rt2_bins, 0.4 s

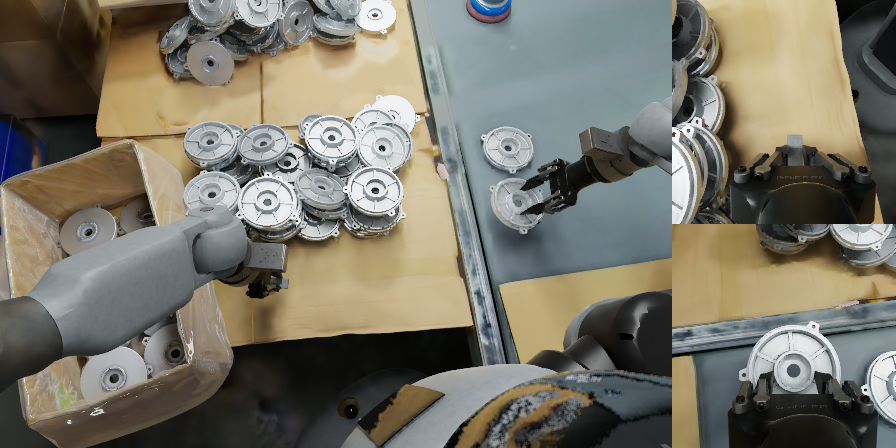R 235 -503 97, 27 33 -90, 78 -62 1, 48. L 387 -2 76, -6 -23 -97, -76 64 -11, 19. Camera 116 54 983, 31 -22 -92, -58 -82 0

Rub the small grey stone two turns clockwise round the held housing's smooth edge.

0 121 104 108 110 143 129 243 133 138 105 145 134 133 255
